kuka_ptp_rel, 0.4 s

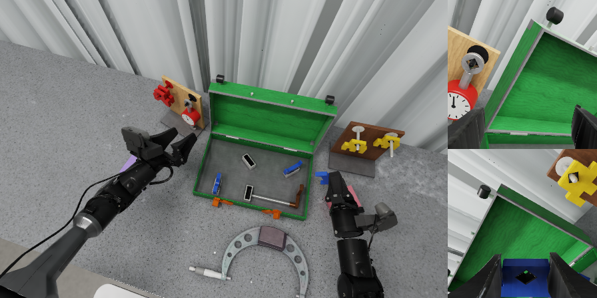R joints 15 88 -51 9 -27 55, 456 -170 188, 96 28 -8, 8 -51 -86, 35. L joints -4 92 -56 41 -29 -67, 466 217 179, 92 -38 -12, -28 -83 49, 71. Camera 156 12 807, 43 13 -89, 29 -96 0

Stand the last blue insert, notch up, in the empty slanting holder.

R: PTP_REL {A1 11.30, A2 0.07, A3 2.00, A4 14.44, A5 -8.07, A6 10.15}
R: GRIP(20.4)
L: PTP_REL {A1 -19.28, A2 -3.38, A3 2.84, A4 -37.87, A5 1.82, A6 11.13}
L: GRIP(72.0)
